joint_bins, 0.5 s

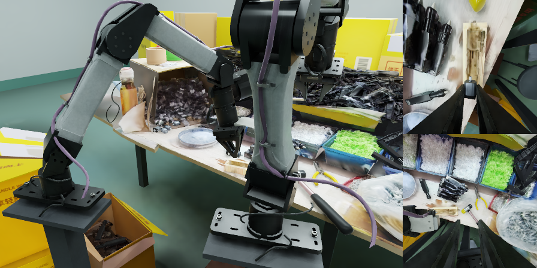R joints -19 74 72 -64 -4 -8, 279 -314 238, 40 -7 -91, -18 -98 0, 30. L joints -48 125 93 -46 8 49, 288 -130 58, 3 -25 -97, -99 13 -6, 19. Camera -440 -222 426, 89 24 -40, 26 -97 0

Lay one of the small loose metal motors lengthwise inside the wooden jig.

128 128 128 128 128 128 87 126 132 131 129 128 127 0
